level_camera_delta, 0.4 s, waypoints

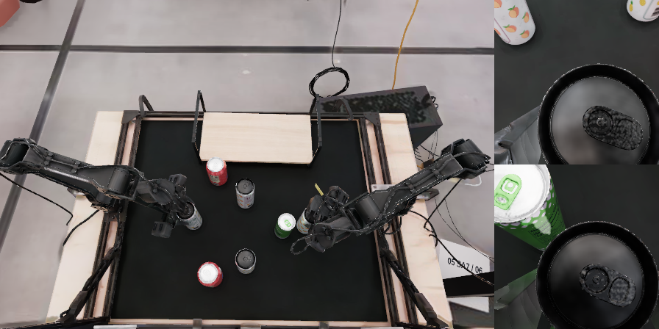R 192 920 225, -42 87 25, 49 -2 87, 57. L -183 923 240, 62 78 -12, -19 0 -98, 57. Camera 1048, 0 92 40, 100 0 0

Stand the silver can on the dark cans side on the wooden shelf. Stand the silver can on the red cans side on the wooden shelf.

R475447569500509501484 L514376527500489499484
